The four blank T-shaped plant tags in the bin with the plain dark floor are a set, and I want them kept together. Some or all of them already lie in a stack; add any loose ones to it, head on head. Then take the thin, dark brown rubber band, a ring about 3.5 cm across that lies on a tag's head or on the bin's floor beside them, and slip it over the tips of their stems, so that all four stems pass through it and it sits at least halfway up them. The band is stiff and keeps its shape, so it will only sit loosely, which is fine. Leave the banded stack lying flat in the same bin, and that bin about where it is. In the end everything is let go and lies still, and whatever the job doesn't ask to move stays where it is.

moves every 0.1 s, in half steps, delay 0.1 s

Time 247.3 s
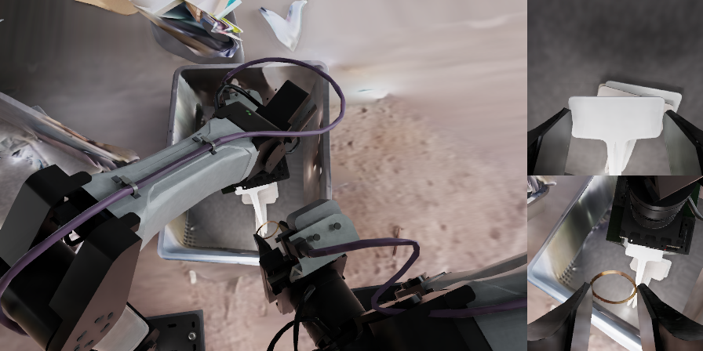C568 R501614279452525584587507548031 L493664315486592538597505524061

L527466487504522489490
L524468492504516489490
L522468494504512489490
L521470496504508489490
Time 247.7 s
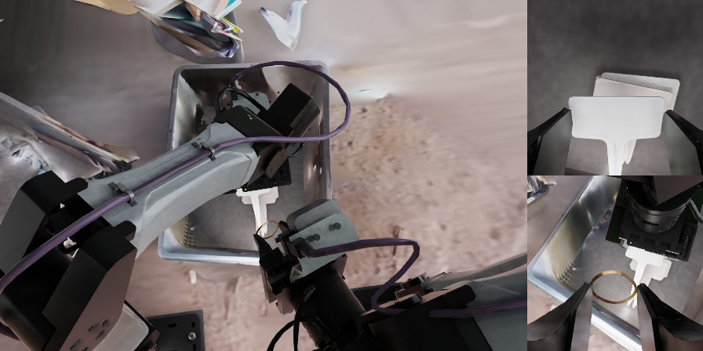C568 R501614279452525584587507548031 L494663314488592538598505518061

L521470496504508489490
L521470496505506487490
L519474496504506489490
L515482499503504493490
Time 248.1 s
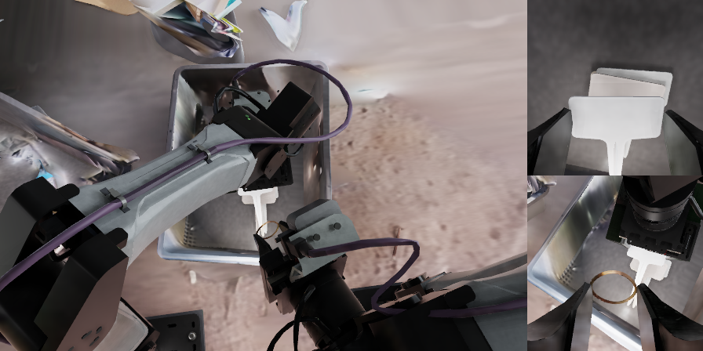C568 R501614279452525584587507548031 L495661314492592539599502516061

L508494500
L502500500
L502502500
L500500502
